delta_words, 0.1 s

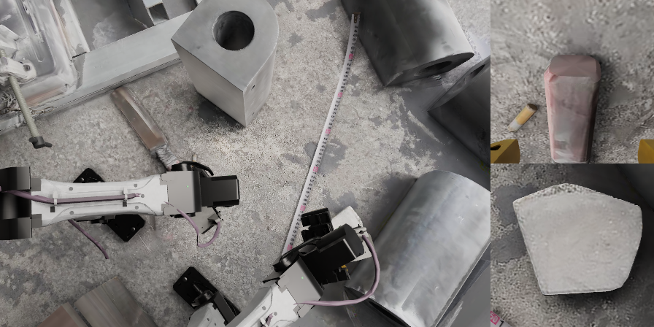R 188 814 -82, 46 87 16, 29 2 -96, 93. L -136 835 33, -15 98 10, -79 -5 -62, 61. Camera 915, 0 99 11, 100 0 0

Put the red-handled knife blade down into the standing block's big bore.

R open 1 L right 7 up 2 away 2 tipaway 1 tipright 1 open 1
